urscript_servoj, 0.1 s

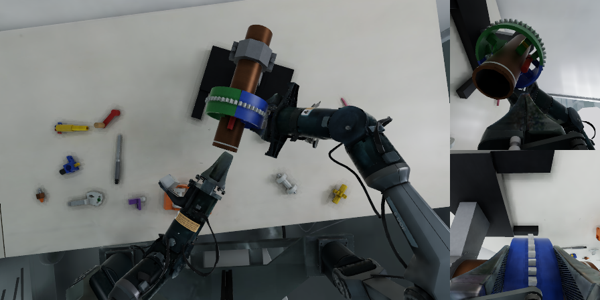R joints 14 107 -70 45 46 96, 379 -101 145, 22 56 -80, -94 35 -1, 56. L joints -62 94 -35 -36 -49 -73, 288 -13 215, 82 -54 -18, 17 -6 98, 0. Camera 296 -17 696, 2 1 -100, -5 -100 -1
servoj([0.2506, 1.8650, -1.2228, 0.7787, 0.7991, 1.6834]) # right
rq_move(112) # right
servoj([-1.0845, 1.6347, -0.6070, -0.6200, -0.8516, -1.2729]) # left
rq_move(255) # left

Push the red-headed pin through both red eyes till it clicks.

rq_move(218) # right
servoj([-1.0594, 1.7048, -0.6614, -0.6402, -0.8906, -1.3046]) # left
